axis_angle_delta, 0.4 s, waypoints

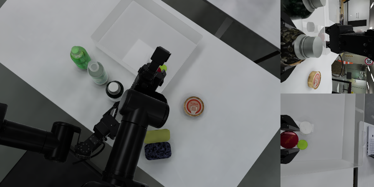R 654 -97 67, 58 6 -81, 8 -100 -2, 37. L 480 -110 61, 95 -17 -26, -17 -99 1, 65. Camera 409 -205 1027, 14 11 -98, 61 -80 0

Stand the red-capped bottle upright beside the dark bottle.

right position: 0.6 -0.4 -0.9; rotation: -0.94 -0.33 0.13 1.2; gripper: 0.0
left position: 0.0 0.0 0.0; gripper: 2.4
